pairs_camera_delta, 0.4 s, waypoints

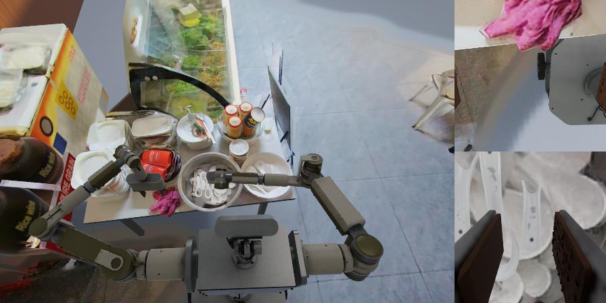R -28 172 1400, -1 33 94, 100 -7 3, 29. L -357 205 1239, 2 55 84, 100 -2 -1, 84. Camera 1385, -2 -52 -85

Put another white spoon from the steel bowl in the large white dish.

R: position x=+2 y=+24 z=+24 rotation rx=+0.0 ry=+0.3 rz=+0.3 grip=-2 | L: position x=+0 y=+0 z=+0 rotation rx=+0.0 ry=+0.0 rz=-0.1 grip=-1
